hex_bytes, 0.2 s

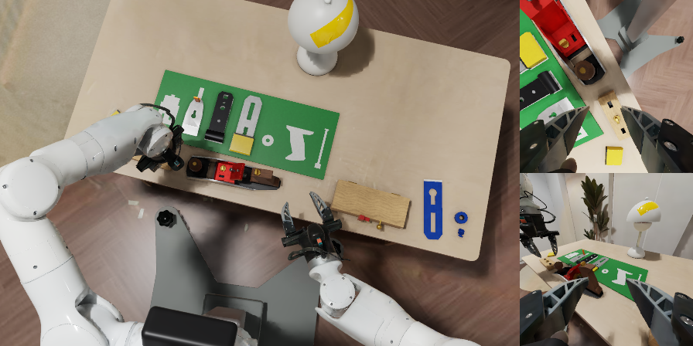R 89 1262 194, -30 31 90, 95 0 32, 66. L -253 1327 327, 0 100 1, -69 1 -72, 50. Camera 1413, -1 98 21, 100 1 0

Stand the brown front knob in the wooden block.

8008008008008008003318917A07E68027FC9AF63C
